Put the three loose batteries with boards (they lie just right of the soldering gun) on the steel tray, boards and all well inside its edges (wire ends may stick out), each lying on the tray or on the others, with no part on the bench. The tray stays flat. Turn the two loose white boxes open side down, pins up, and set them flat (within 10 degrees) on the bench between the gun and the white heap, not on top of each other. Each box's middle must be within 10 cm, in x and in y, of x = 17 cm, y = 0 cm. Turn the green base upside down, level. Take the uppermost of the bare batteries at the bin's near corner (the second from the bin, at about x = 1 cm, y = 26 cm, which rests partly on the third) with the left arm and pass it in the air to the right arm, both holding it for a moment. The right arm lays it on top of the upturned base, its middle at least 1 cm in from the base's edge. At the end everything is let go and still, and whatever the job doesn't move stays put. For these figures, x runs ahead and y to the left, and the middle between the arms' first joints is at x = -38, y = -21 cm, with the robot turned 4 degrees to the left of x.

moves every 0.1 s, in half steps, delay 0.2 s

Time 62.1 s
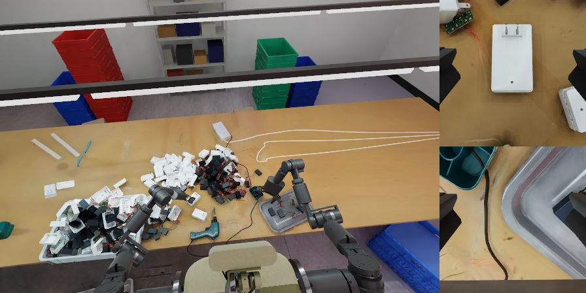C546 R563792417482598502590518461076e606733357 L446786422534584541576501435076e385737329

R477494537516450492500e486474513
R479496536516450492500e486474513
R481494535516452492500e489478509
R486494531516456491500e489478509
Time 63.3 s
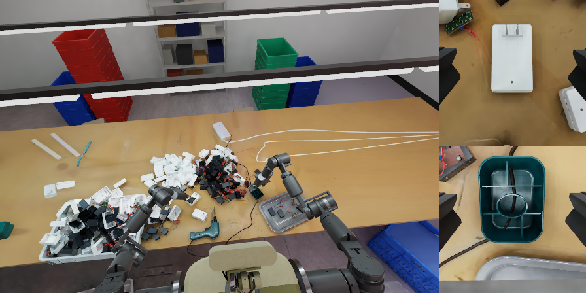C546 R553790435489598517587501550076e599721362 L446786422534584541576501435076e385737329

hold
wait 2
R504532494e509522491
R511590480501502502500e521560473
R512602473e522568466
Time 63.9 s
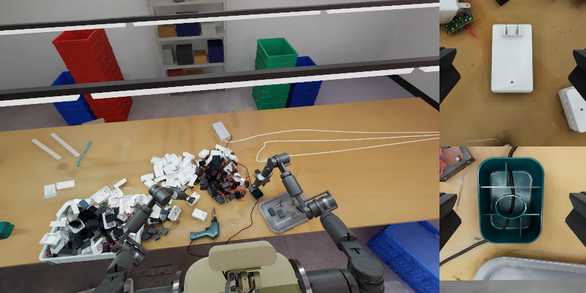C546 R553791435489598518586500551076e599722362 L446786422534584541576501435076e385737329

R505552482e511534482
R500510496
hold
hold
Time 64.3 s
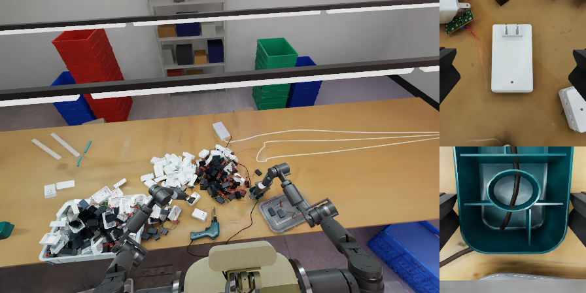C546 R555806431489598518587500550076e602731357 L446786422534584541576501435076e385737329

hold
R500500500502500499460
R500500500502500499460
R502502499500500500460
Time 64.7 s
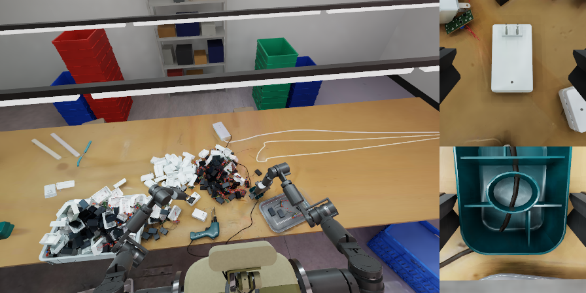C546 R555805431489598518587500550071e602731357 L446786422534584541576501435076e385737329

R500502500500500500460
R500500500500500500460
R500484500
R500470500
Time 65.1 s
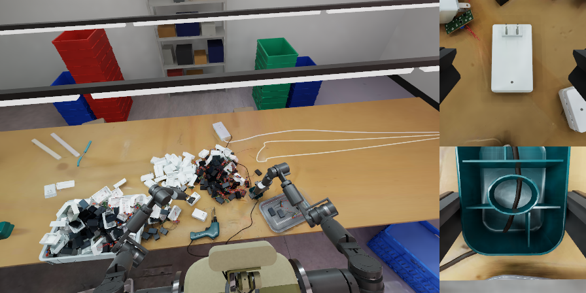C546 R554805432489598519587500550067e602730358 L446786422534584541576501435076e385737329

R502450499
R502434499
R501446502
R501462502
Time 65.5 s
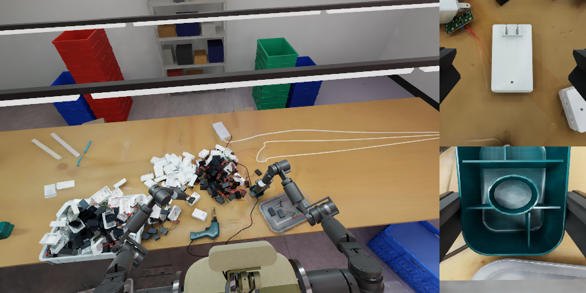C546 R555796431489598518586500550067e602728359 L446786422534584541576501435076e385737329

R500482500
R500494500
R500500500
hold
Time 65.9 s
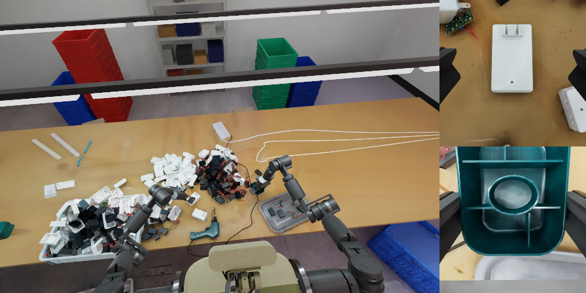C546 R555790431489598519586500550067e602726360 L446786422534584541576501435076e385737329

hold
R477500493499500507490e497506497
R414498471495500527490e483520488
R343486445486502551490e467538476
R292456426480504571490e453550464
R279414421474510587490e444560451
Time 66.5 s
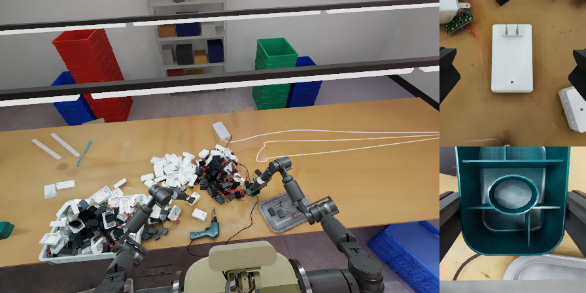C546 R542790427476596515586514549067e600729358 L446786422534584541576501435076e385737329

R298374430467518596490e442564441
R341342452464524598490e441562435
R402332483464530594490e444554431
R458346510465532587490e449546431
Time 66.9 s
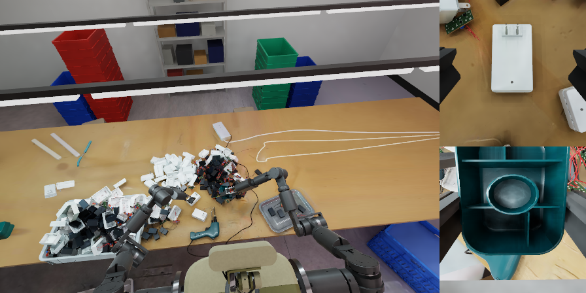C546 R498768412422562504560573531067e589741348 L446786422534584541576501435076e385737329

R506376528469528571490e460534441
R528414531476524553490e471522456
R524456520486516531490e482514471
R510486507493504510490e493504490
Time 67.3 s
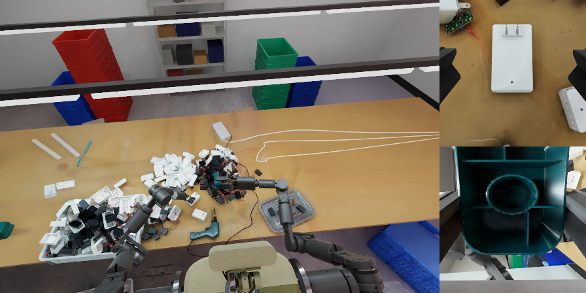C546 R492735416402507518507600500067e579749335 L446786422534584541576501435076e385737329

hold
hold
hold
hold
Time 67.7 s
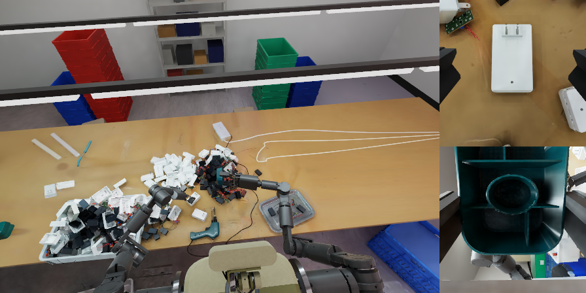C546 R494733417402502520502600497067e577750333 L446786422534584541576501435076e385738329

L512498497497498495500e502502499
L546488490493492475500e508512494
L586470480484482450500e517528484
L611448473475476430500e527538477
L620420474471472417500e531546468
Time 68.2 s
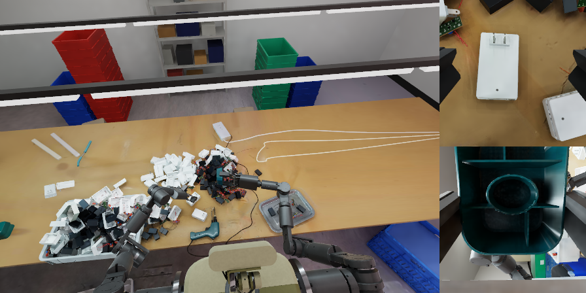C546 R494733417402502520502600497067e577750333 L453784421543581540579487440076e386739328

L610392480465468408500e535550462
L585370488460470404500e538548458
L548362495460472404500e537546456
L515366504462474412500e537542456
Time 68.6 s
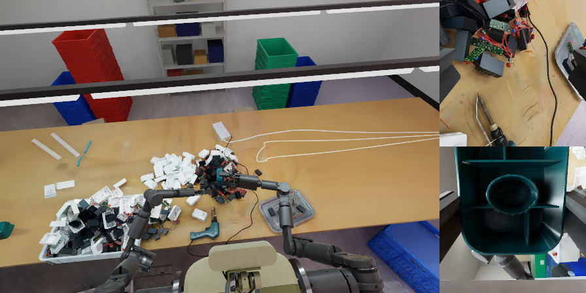C546 R494733417402502520502600497067e577750333 L477764416578550537561428468076e393749322

L493386508468480425500e533534463
L478414510476486443500e526524470
L482452504485492467500e516514482
L492482502497496488500e505506491
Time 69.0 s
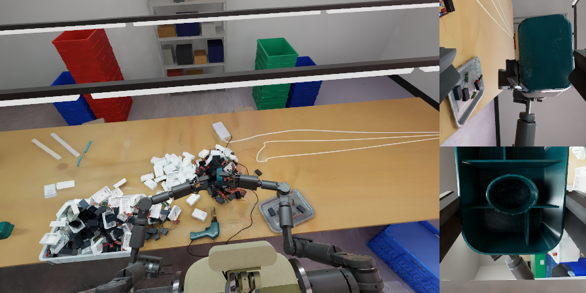C546 R494733417402502520502600497067e577750333 L480738417589508545510400498076e400756314

hold
hold
hold
hold
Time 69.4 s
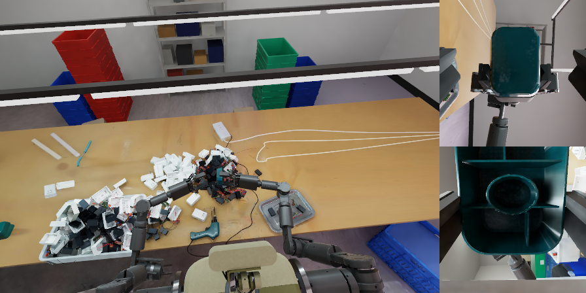C546 R494733417402502520502600497067e577750333 L478733418588500547499400502076e403758312

L538502520499498498500e526498512
L611498550500494496500e575492529
L628490549500494496500e587488531
L568490519e545492517
L513496505
hold
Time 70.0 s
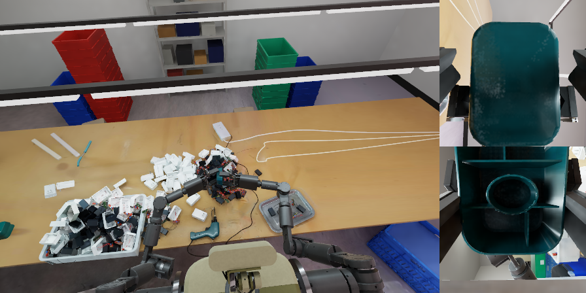C546 R494733417402502520502600497067e577750333 L497732425587498549496400502076e414757316

hold
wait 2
L500500500500500500460
L500500500500500500460
L500500500500500500460
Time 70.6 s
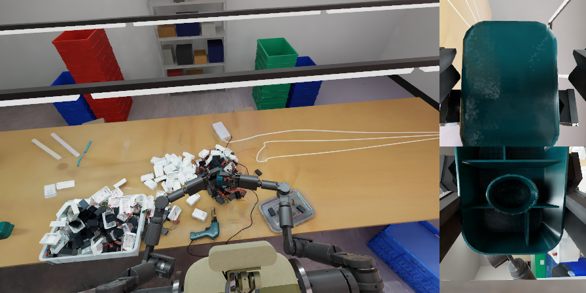C546 R494733417402502520502600497067e577750333 L497732425587498550497400502067e414757316

L500500500500500500460
L500500500500500500460
L500500500500500500460
hold
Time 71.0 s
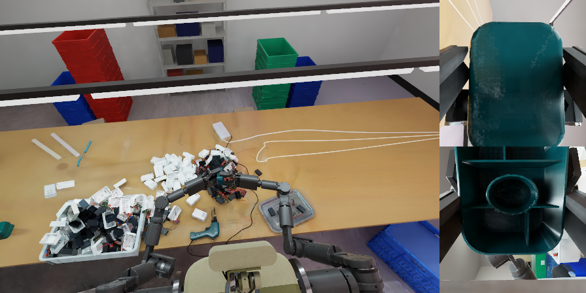C546 R494733418402502520502600497067e577750333 L497733425587498550497400502064e414757316

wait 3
R500500500500502500514
R500500500500500500511
R500502500500500500510
R500498500501500502507
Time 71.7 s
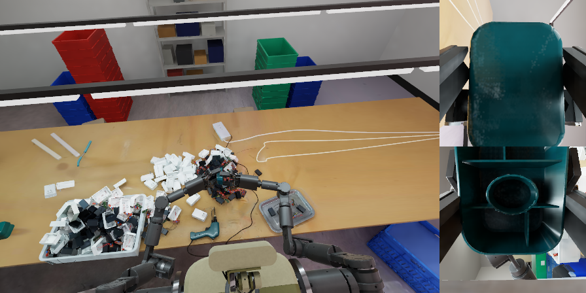C546 R494733417402502520502600496069e577751332 L497733425587499550497400503064e414757316

hold
hold
hold
R513500499
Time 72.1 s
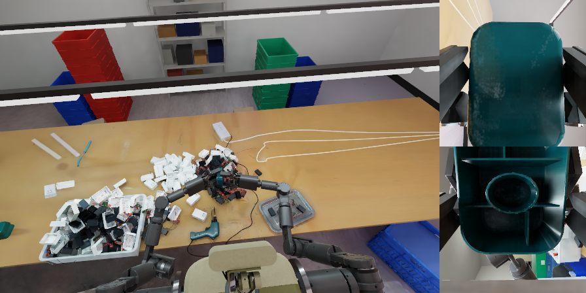C546 R494733417402502520501600497075e577751332 L497733425587499550497400503064e414757316

R524498495
R526498495
R520500495e535514499
R541476494500498500500e551510514
R569452492500494500500
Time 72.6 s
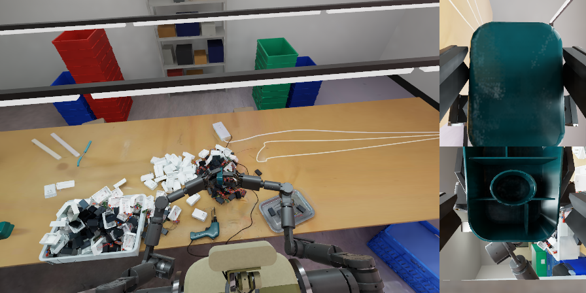C546 R498733417402502520501600497075e580752333 L497733425587499550497400503064e414757316

R576442494501492502500
R574438493501492502500
R557452494503494501500
R540466497503496501500
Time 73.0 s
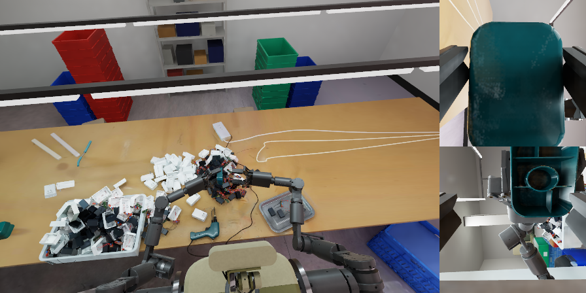C546 R511723415401501516500600496075e589752338 L497733425587499550497400503064e414757316

R520482500
R504494500
hold
hold
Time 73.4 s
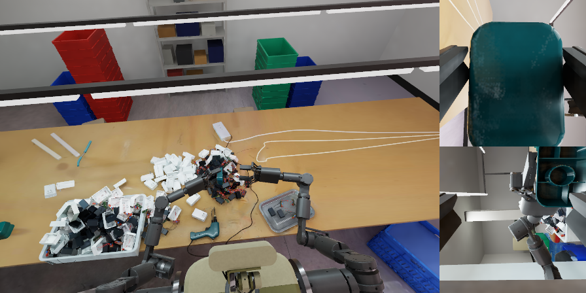C546 R519717414401500513500600497075e594749342 L497733425587499550497400503064e415757316

L516512492503504507490e502496504
L558542473514514525490e508490514
L603582446524528548490e518482525
L626618420535540566490e527474536
L622646402545552578490e534468540
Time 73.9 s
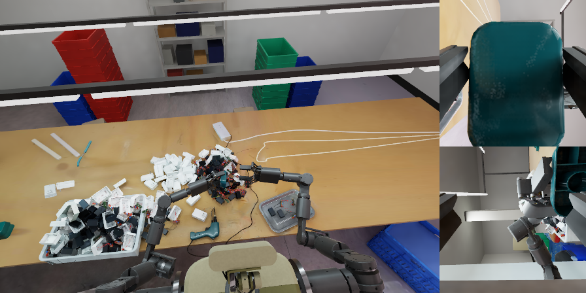C546 R519717414401500513500600497075e594749342 L505739421590507543510401495064e416755318

L596662398553560588490e539462542
L556662411561564589490e541460541
L510652431560566587490e541460536
L477622460555562581490e541460532
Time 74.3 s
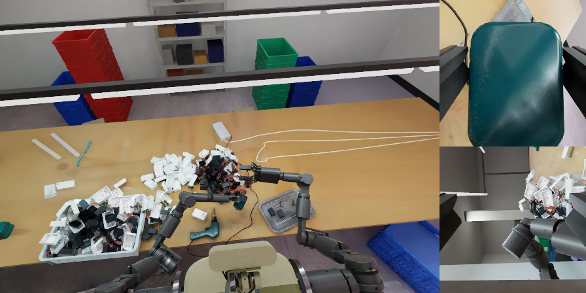C546 R519717414401500513500600497075e594749342 L529776398581557516554440441064e424747327

L460588485550552570490e536464525
L457556502538540553490e525474517
L470528507521524532490e516482510
L488508503508508512490e506492504
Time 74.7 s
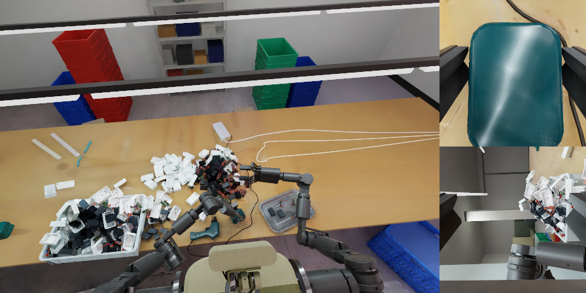C546 R519717414401500513500600497075e594749342 L523796393551585515543490410064e430741333

hold
hold
hold
hold
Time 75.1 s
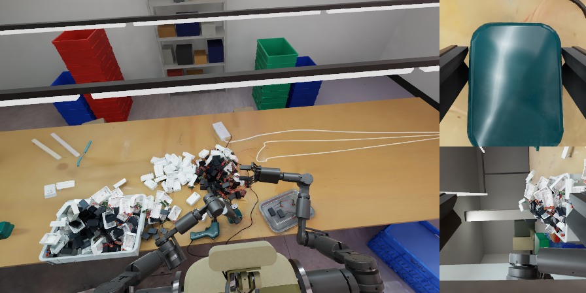C546 R519717414401500513500600497075e594749342 L520798394544588517537500407064e432739334

L500512500
L501524502
L501528502
L500522500
L499514498
L500512500e492496506
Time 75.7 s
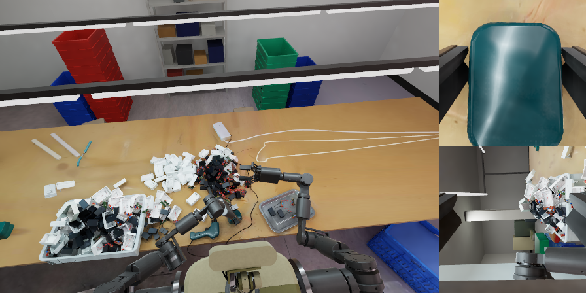C546 R519717414401500513500600497075e594749342 L520803395544588517536500407064e432740333

L502506499500498500515e492494506
L500502500500498500515
L500500500500500500514
L500500500500500500508
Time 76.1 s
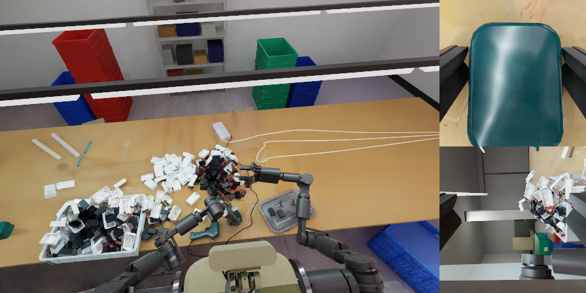C546 R519717414401500513500600497075e594749342 L520805394543588517537500407067e431740333

hold
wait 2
L491478495
L481458493
L485426496
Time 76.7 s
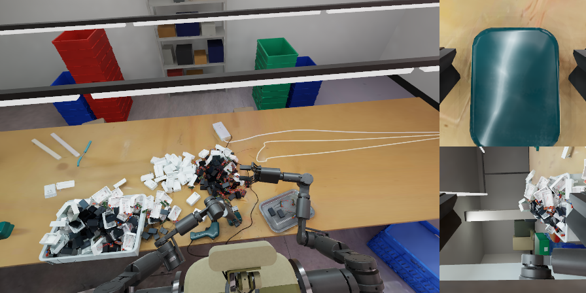C546 R519717414401500513500600497075e594749342 L520804394544588518537500407076e431740334

L489402496
L490392498
L492392497
L495418498
